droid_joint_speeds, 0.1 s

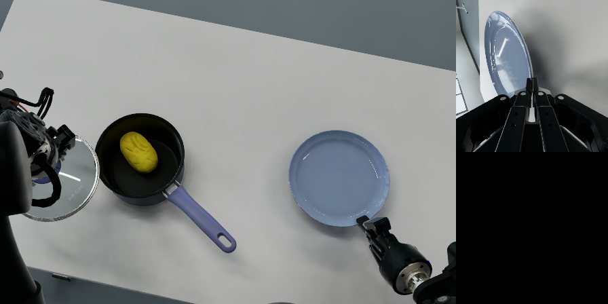R joints 59 -34 -30 89 3 -20 26, 386 -160 50, 64 45 -62, -50 -36 -78, 4. L joints -120 26 89 -94 -36 -10 14, 342 416 167, 12 16 -98, 82 -57 1, 62. Camera 78 39 1182, 33 7 -94, 20 -98 0

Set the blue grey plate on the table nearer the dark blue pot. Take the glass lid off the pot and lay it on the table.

[0.04, 0.04, -0.17, 0.13, -0.29, 0.01, 0.03, 1.00, 0.16, 0.20, 0.15, 0.02, 0.25, -0.02, -0.24, 0.77]
